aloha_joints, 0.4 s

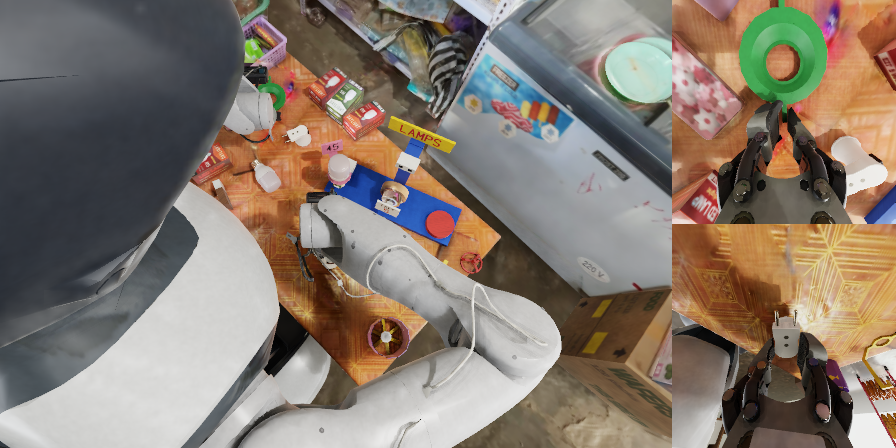R joints -3 -66 -26 -113 0 45 59, 242 -52 87, 0 1 -100, 74 -67 -1, 33. L joints 2 -46 44 -93 -93 37 41, 405 362 21, 35 35 -87, 72 -70 0, 6. Camera 128 -177 925, 20 19 -96, 71 -71 1
[0.034, -0.806, 0.765, -1.630, -1.620, 0.638, 0.716, 0.05, -0.044, -1.149, -0.447, -1.980, -0.005, 0.791, 1.032, 0.27]

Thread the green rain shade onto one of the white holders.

[0.007, -0.819, 0.801, -1.635, -1.642, 0.619, 0.714, 0.00, -0.113, -1.080, -0.355, -1.990, 0.133, 0.998, 0.930, 0.00]
